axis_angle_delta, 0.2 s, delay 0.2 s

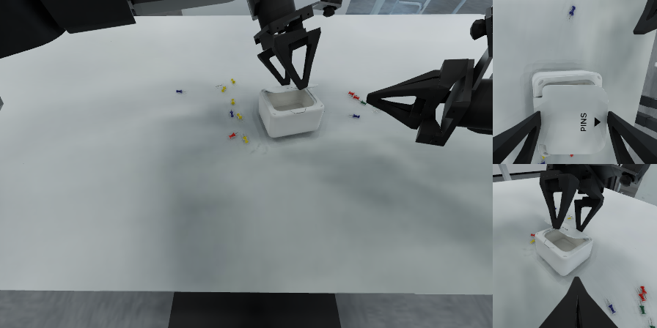R 452 -173 93, 52 78 -35, 84 -55 1, 0. L 516 -55 80, -45 -36 -82, -82 -19 54, 72. Base. Camera 216 23 288, 51 1 -86, 1 -100 -1

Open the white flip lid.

right position: 0.0 0.0 0.0; rotation: -0.13 -0.89 0.43 0.1
left position: 0.2 -0.6 0.2; rotation: -0.84 -0.38 -0.40 0.4; gripper: 6.9
base: 0.0 0.0 0.0
